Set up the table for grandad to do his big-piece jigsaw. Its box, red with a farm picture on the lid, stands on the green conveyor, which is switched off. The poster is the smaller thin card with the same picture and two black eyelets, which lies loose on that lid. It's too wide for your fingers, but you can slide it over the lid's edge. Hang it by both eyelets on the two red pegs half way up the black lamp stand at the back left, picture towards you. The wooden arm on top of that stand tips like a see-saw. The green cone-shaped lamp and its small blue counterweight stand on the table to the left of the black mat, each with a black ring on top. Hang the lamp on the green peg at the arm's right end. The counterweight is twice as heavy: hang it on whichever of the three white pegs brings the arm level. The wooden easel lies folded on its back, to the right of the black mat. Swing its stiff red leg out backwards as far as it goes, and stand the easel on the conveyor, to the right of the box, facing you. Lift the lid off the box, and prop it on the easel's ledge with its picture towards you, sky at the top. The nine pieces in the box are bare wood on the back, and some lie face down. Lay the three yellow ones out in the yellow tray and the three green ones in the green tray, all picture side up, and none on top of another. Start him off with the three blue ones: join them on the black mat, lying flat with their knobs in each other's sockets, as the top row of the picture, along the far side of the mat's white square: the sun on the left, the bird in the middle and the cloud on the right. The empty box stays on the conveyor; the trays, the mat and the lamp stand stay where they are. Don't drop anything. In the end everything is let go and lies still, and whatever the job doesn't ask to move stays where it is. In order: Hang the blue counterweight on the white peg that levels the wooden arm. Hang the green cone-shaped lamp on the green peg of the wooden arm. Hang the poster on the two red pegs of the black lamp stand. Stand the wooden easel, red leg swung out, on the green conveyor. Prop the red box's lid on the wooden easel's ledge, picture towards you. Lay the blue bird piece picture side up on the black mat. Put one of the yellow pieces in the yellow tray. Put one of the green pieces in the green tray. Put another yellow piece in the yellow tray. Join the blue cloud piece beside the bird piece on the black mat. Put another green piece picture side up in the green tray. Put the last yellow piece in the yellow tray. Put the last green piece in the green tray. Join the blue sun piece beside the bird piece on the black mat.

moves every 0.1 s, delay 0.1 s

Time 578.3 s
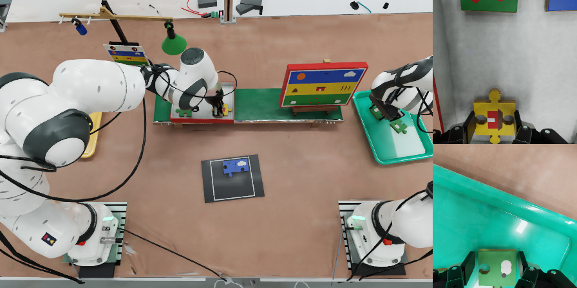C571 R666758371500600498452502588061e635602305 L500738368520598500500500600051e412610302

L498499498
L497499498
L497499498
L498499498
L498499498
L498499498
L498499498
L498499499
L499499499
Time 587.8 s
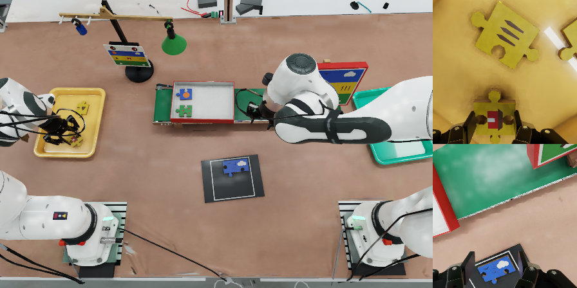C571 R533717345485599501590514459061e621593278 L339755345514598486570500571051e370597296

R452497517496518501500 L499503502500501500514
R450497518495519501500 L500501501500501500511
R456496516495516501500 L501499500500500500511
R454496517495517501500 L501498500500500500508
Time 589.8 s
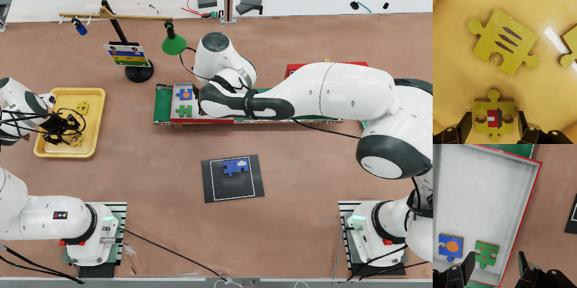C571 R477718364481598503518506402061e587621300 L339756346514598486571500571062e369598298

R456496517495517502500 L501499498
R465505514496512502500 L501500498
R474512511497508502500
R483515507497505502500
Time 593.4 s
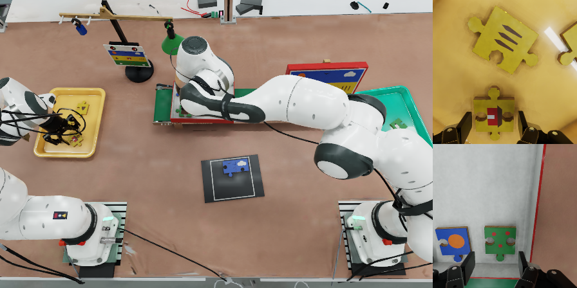C571 R463729370480598501497501400061e575644304 L339756346514598486571500571062e369597297

R500523499
R499522500
R498516502
R497513502
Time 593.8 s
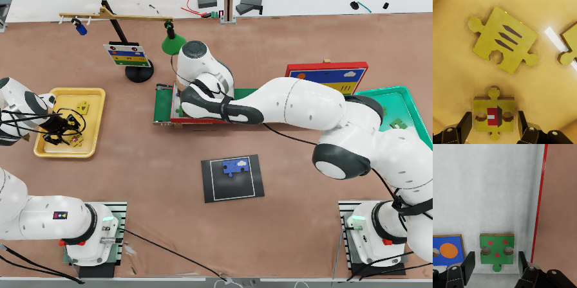C571 R464734369482598500497500400061e575645304 L339756346514598486571500571062e369597297

R497511502
R496511503
R497513503
R497514503
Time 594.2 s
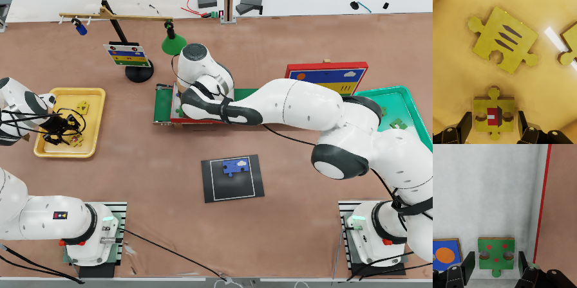C571 R464736369482598500497500400061e575647305 L339756346514598486571500571062e369597297

R496511503502501502500
R497508503502501502500
R497505502
R497504502
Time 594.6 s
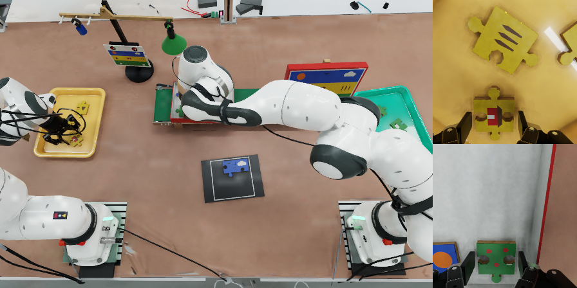C571 R463738369481598500497500400061e574647305 L339756346514598486571500571062e369597297

R497503502
R497503502
R498503501
R499503500
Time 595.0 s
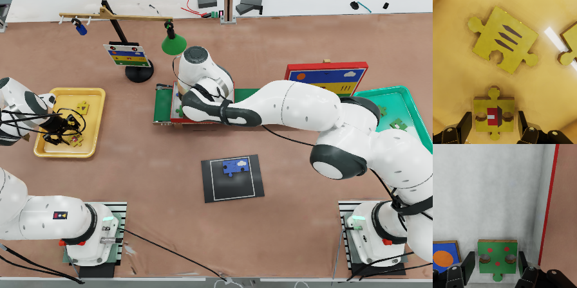C571 R463739370480598501497501400061e574647305 L339756346514598486571500571062e369597297

R500502500501501500460
R500500499501501499460
R500499499500500499460
R501498500500500499460
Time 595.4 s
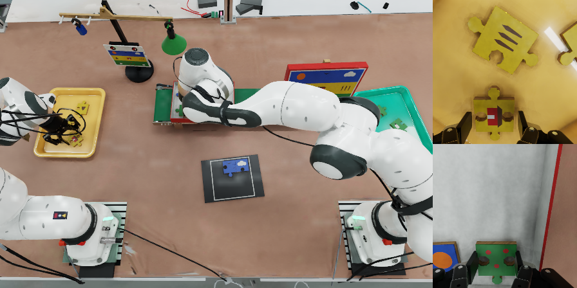C571 R462740369480598502497501400051e574647305 L339756346514598486571500571062e369597297

R501498501500501499460
R502499501500501499460
R502498501
R502499501
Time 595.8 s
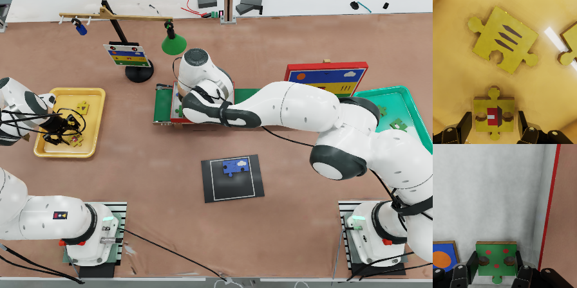C571 R462740369480598502497501400051e574647305 L339756346514598486571500571062e369597297

R501499501
hold
hold
hold
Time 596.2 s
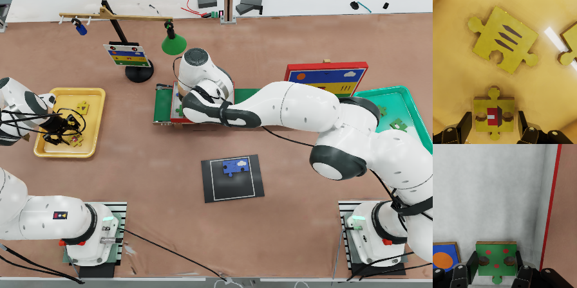C571 R463740370480598502496501400051e574647304 L339756346514598486571500571062e369597297

hold
hold
hold
hold
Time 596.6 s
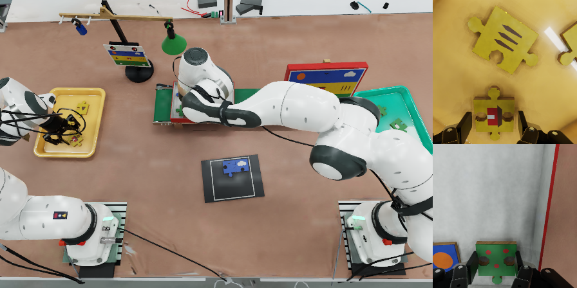C571 R463739370481598502496501400051e574647304 L339756346514598486571500571062e369597297

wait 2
R500477500 L500482499
R500453500 L500463500
R509436497500498500490 L501445501
R519426493500496500490 L504433503
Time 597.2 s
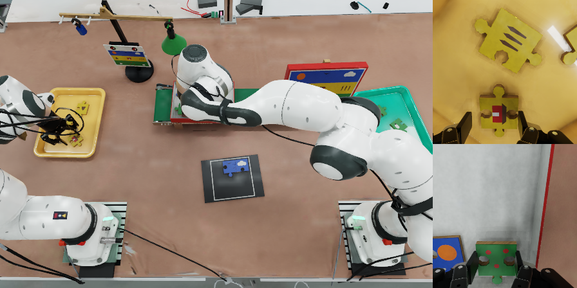C571 R462734370480598502496501400051e575645304 L337752345513598483571503570062e369596294

R535444487500493499490 L508435502503499498500
R548468481500490498490 L510443501504499498500
R559489476500488498490 L510451500503500499500
R551501479499490498490 L509467499
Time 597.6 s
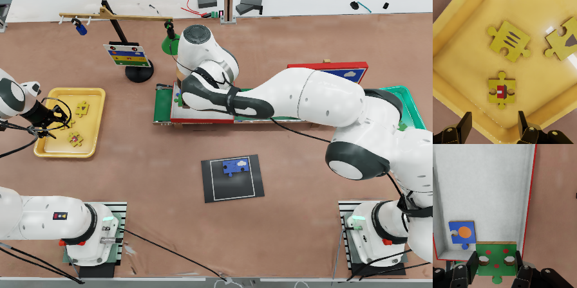C571 R469716368481598502502502400051e580631301 L337733346513598485570502571062e369590278

R551504478500490500490 L509482499
R550503477500490500490 L507493499
R553501475500488501490 L507499499
R544499477500490501490 L506500499
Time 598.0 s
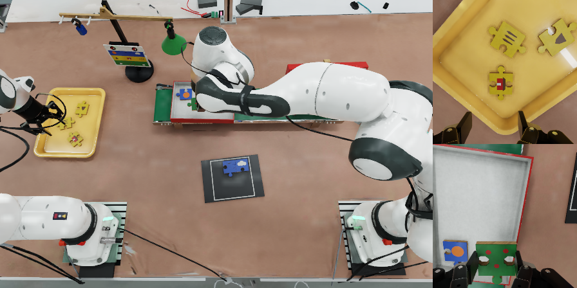C571 R481717365483599500510502401051e587620299 L337728346514598485570501571062e369589272

R546498476500490502490 L506500499
R548497475501489502490 L506499500
R552498473501488502490 L505499501
R544498476501490502490 L503498501
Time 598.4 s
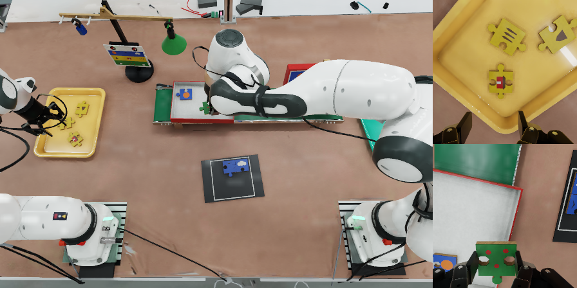C571 R493717361484599498518501402051e594612296 L339729345514598485571501571062e369589272

R545498475501490502490 L501498501
R547498475501489502490
R551499474501487502490
R543498477501490502490
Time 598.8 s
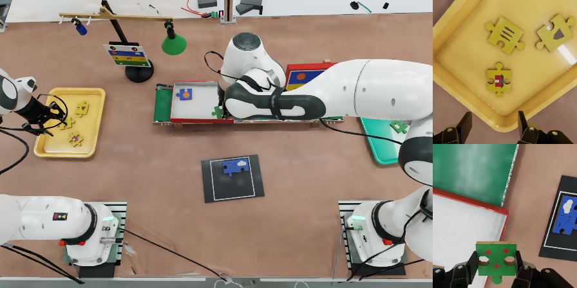C571 R502717357485599497525501403051e601606292 L339728345514598485571500571062e369589271

R544498477501490502490 L499501501
R546497476502489502490 L499502501
R550498474502488502490
R542498478502490502490
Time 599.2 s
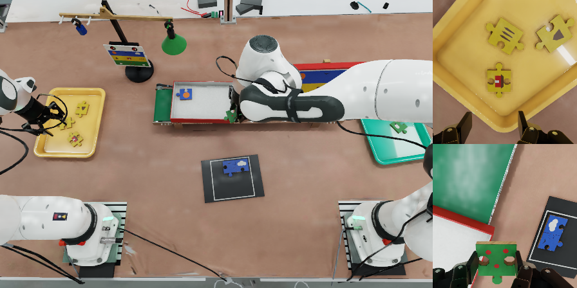C571 R514717353486599495533500406051e607601289 L339728345514598486570500571062e369589270

R544498477502490502490
R546498477502489502490
R550499476502488502490
R542499480503490502490
